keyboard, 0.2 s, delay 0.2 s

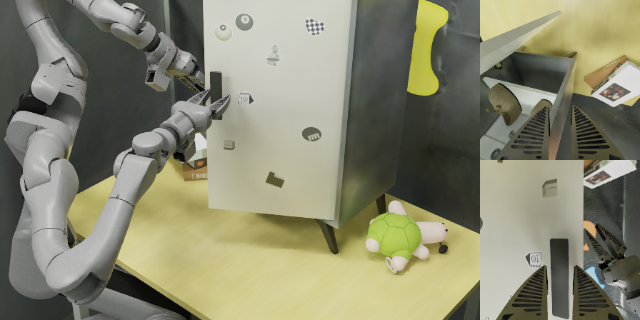R -59 905 1777, 45 1 89, -89 -2 45, 50. L -90 980 1954, 60 74 30, -70 30 65, 39. Camera 1419, 0 53 85, 100 0 0

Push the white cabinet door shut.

R> d2 w9 L> a8 w4 k1 q1
